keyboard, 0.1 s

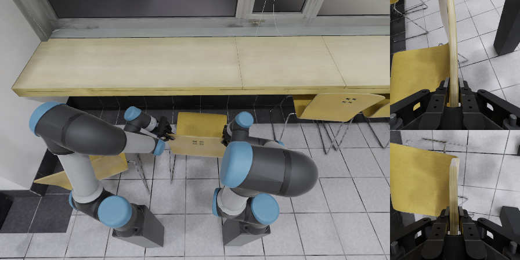R 156 1022 590, -21 96 19, 4 20 -98, 11. L -136 1024 617, 60 80 3, -22 21 -95, 12. Camera 1090, 0 84 54, 100 1 0

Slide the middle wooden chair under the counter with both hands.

R> d3 w3 x11 L> d3 w2 x12
